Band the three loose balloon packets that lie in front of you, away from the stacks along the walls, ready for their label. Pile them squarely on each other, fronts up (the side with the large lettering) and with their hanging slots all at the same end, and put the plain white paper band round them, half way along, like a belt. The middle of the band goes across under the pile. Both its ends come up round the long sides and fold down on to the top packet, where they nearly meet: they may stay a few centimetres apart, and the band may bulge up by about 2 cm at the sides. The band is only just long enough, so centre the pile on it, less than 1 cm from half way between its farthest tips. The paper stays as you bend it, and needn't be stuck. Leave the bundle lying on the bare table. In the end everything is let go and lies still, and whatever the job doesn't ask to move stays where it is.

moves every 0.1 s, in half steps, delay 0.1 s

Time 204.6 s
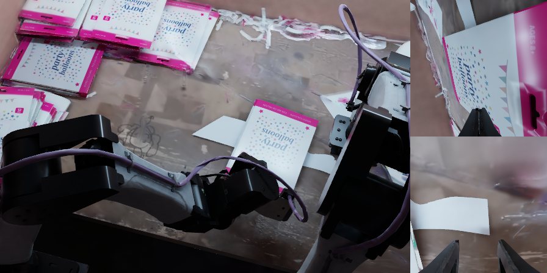C561 R575700344500600500595499469031 L533700342546556569463583458000

R500504498 L501504496
R500504498 L501502496
R500504498
R500504498
R500504498
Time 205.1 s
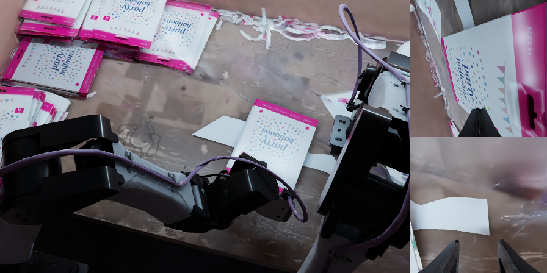C561 R575700344500600500595499469031 L533701342547556568463582457000

R500504498
R500504498
R498504498
R498504498
R500504498
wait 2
R500516502 L498510498
R500530502 L495518497
R503542504498502500500 L495524497
R503540506 L496524499
R505528509 L500514500
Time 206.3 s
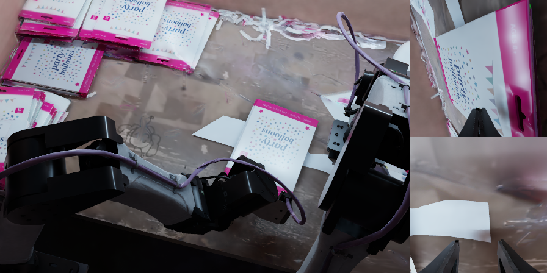C561 R575706344499600497595500469031 L532704342545558568461581457000

R505520509 L504506499
R503516508 L504504499503500494500
R503514506 L504504499
R503516504 L502506500
R503516504 L504506499
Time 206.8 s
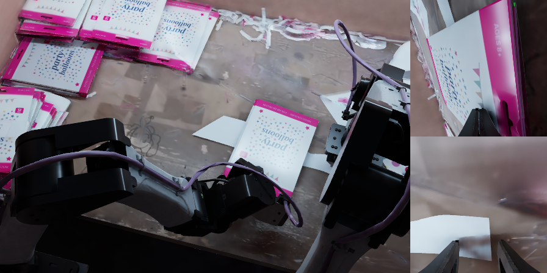C561 R575709344500600498595500469031 L532706342546557568462582457000

R500514502 L502506500
R501512504 L500508500
R500512502 L498512498
R500512502502504500484 L498512498
R500514502500504500484 L496510499
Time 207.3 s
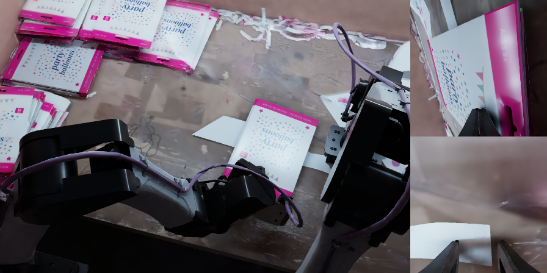C561 R575710345499600499595501469024 L533706342547556568464583457000

R504512501500502498476 L494510499
R500514502500502500483 L494512497
R495514505500502502493 L494512497
R494512503500502500493 L494510497
R494512503500502500493 L494510499
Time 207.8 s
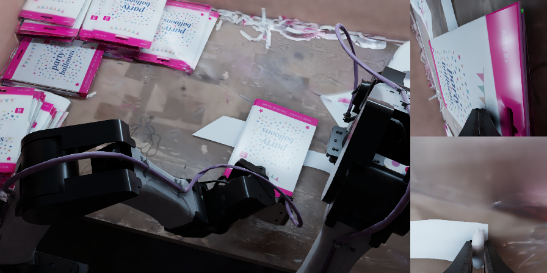C561 R576710344501600498595499468008 L533706342548555569465583458000

R496512503 L494510497
R496512503 L494510497
R498512502 L494510499
R498512502 L494510499499500506500
R496512503 L494510499499500506500
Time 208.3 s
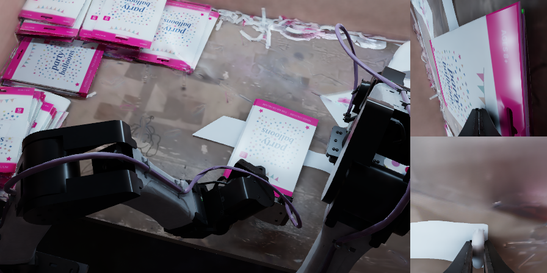C561 R576710344501600499595499468008 L533706342548554569465584458000

R496512503 L494510499499500506500
R496512503 L496508499
R496510503 L496508499
R496512503 L496508499
R498510502 L496506499
R498512502 L498506498
R496512503 L498506498
R496510503 L498506498
R498510502 L498506498
R498510502 L498506498
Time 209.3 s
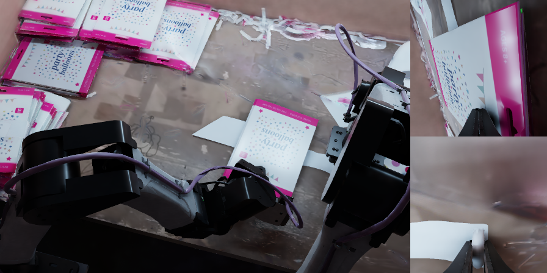C561 R576711344501600498595499468008 L533706342547555569464583458000

R504500497494502487493 L498508498
R509488493488502471493 L498510498
R507482493484502460493 L498510498
R507476493481502450493 L498510498
R505472493481504448493 L496508501
R504468497482504446493 L496508501
R502468498480504446493 L496508501
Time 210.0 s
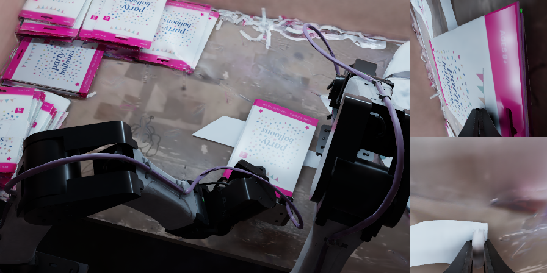C561 R576709344527596489591471471008 L533706342547555570464584458000

R502468498480506446493 L496508501
R502468500480506446493 L496508501
R500466498480506446493 L496508501
R496464501483504450493 L496508501
R494464501485504454493 L496508501
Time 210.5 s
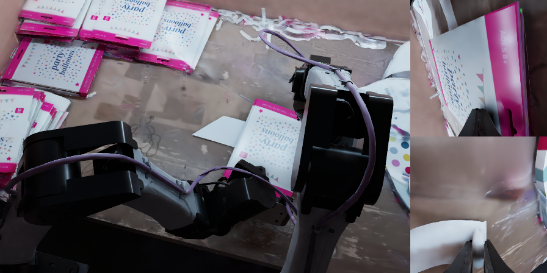C561 R574706345554581477578442477008 L533706342547555570464584458000

R490464503489504467493 L496508501
R486466504495504478493 L496508501
R486466504496504488493 L496508501
R485468506499504492493 L496508501
R485468506497504494493 L496508501
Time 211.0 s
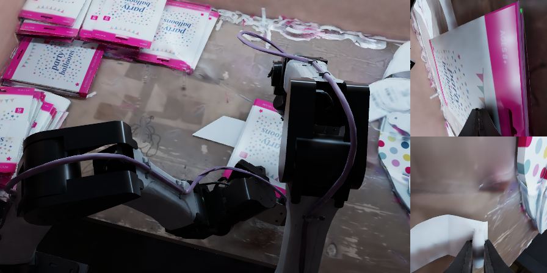C561 R572703346562573473570432478008 L533706342547555570464584458000

R484468504497504494493 L496508501
R482468504497504496493 L496508501
R478468505 L496508501
R475468508497504496493 L496508501
R473468508 L496508501
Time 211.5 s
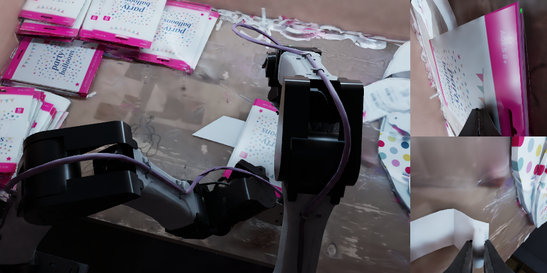C561 R569700347563572471569431478008 L533706342547555570464584458000

R471470508499506496493 L496508501
R469472506499506496493 L496508501
R465474509499506496493 L496508501
R461476510500506498493 L496508501
R461480512502506500493 L496508501
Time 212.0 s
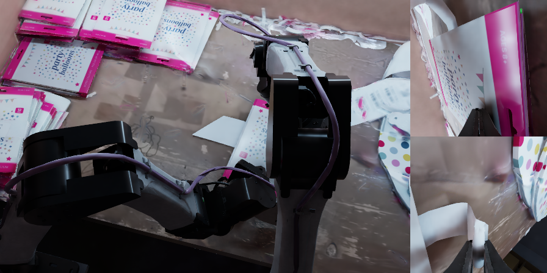C561 R564698350562572470568431476008 L533706342547555570464584458000

R463484511503506504493 L496508501
R465488511505506505493 L496508501
R465492511505506507493 L496508501
R463494513507506507493 L496508501
R464498515507504509493 L496508501
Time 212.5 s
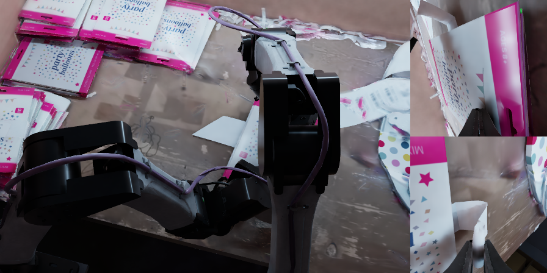C561 R558698352558576471571435472008 L533706342547555570464584458000

R465500513507504509493 L496508501
R468504515509504509493 L496508501
R468508519511504509493 L496508501
R468512519511502509493 L496508501
R472514518511502509493 L496508501
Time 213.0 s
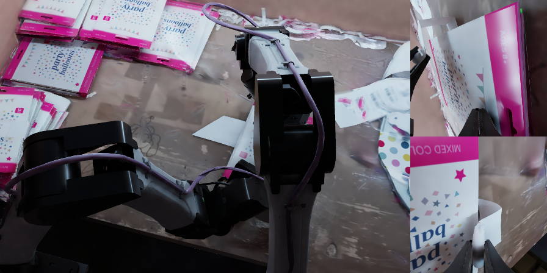C561 R553701354552581473574441468008 L533706342547555570464584458000

R476516515511502509493 L496508501
R483512508509500505493 L496508501
R485512508506500503493 L496508501
R487508508506500501493 L496508501
R487506508506498499493 L496508501
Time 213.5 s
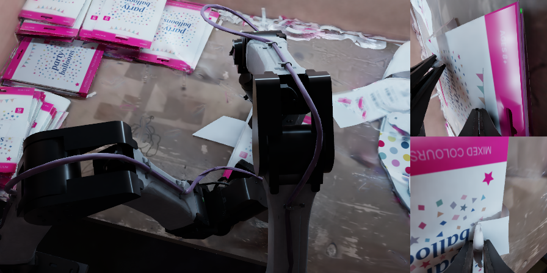C561 R551704356548584475576446465008 L533706342547555570464584458000

R490504503 L496508501
R490502501 L496508501
R488498502504500499514 L496508501
R486498502504500501506 L496508501
R482494503504500501511 L496508501
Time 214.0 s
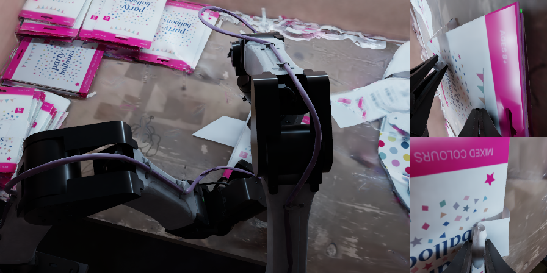C561 R552704355551582476575443466016 L533706342547554570464584458000

R477496507505502505500 L496508501
R477494507505502505500 L496508501
R475496508507502507500 L496508501
R475498508507502507500 L496508501
R475498508505502507500 L496508501
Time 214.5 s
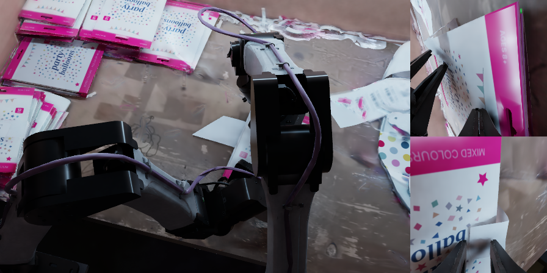C561 R552704355552582476574442466019 L533706342547554570464584458000

R475498510505502507500 L496508501
R475498508505502507500 L496508501
R475498510505502507500 L496508501
R477498509505500507500 L496508501
R481498507505500505500 L496508501
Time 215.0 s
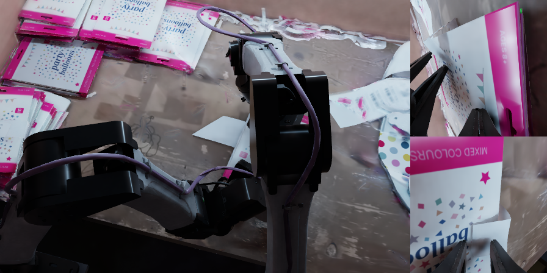C561 R550704355551582476575443465019 L533706342547554570464584458000

R487498506505500505500 L496508501
R489498506505500505500 L496508501
R489498506505500505500 L496508501
R491498505 L496508501
R491498505 L496508501
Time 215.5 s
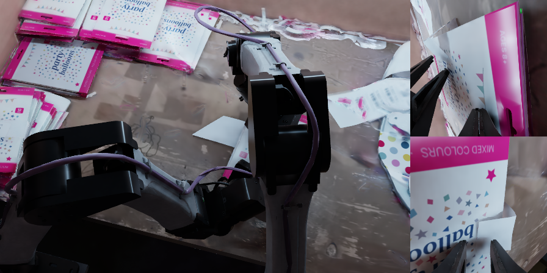C561 R550704356551583477575444465019 L533706342547554570464584458000

R495498505 L496508501
R496498503 L496508501
L496508501
L496508501
R504498499 L496508501
